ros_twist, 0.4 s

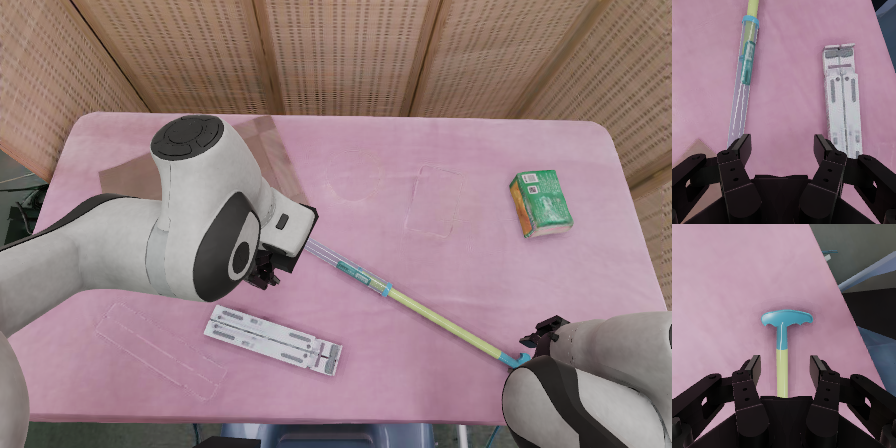R 310 -342 100, 1 1 -100, -89 46 0, 51. L 440 93 165, -8 -15 -99, -95 33 3, 64. Camera 275 -8 762, 37 2 -93, 7 -100 1

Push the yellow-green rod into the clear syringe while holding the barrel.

right_twist: {linear: {x: 0.001, y: 0.001, z: 0.000}, angular: {x: 0.00, y: -0.01, z: 0.00}}
right_gripper: {position: 0.051}
left_twist: {linear: {x: 0.052, y: -0.072, z: -0.062}, angular: {x: -0.08, y: 0.01, z: -0.14}}
left_gripper: {position: 0.064}
